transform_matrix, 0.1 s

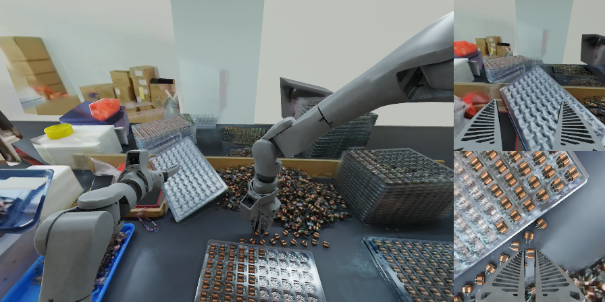R 303 -92 29, 0 0 -100, 68 73 -1, 19. L 447 268 203, 94 0 -34, 0 -100 0, 119. Base. Camera -119 25 600, 87 0 -50, 0 -100 1
right matrix: -0.731 0.682 -0.004 0.303 0.683 0.731 -0.005 -0.092 0.000 -0.006 -1.000 0.029; gripper: 0.019
left matrix: 0.341 0.001 0.940 0.447 0.003 -1.000 0.000 0.268 0.940 0.002 -0.341 0.203; gripper: 0.119
base: 0.000 0.000 0.000

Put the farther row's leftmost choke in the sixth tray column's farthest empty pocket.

right matrix: -0.740 0.672 -0.007 0.300 0.672 0.740 -0.011 -0.093 -0.002 -0.013 -1.000 0.048; gripper: 0.018
left matrix: 0.342 0.002 0.940 0.447 0.002 -1.000 0.001 0.268 0.940 0.001 -0.342 0.203
